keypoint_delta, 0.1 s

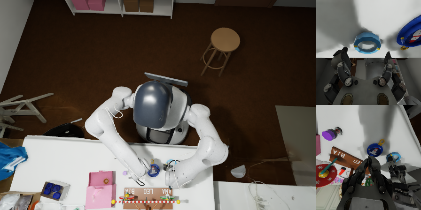R -92 1208 -24, 0 100 0, 79 0 61, 0. L 94 1297 -11, 2 96 27, -100 1 4, 97. Camera 1340, 0 95 32, 100 0 0

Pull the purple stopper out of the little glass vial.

R500500500 L500500500495500500504500500
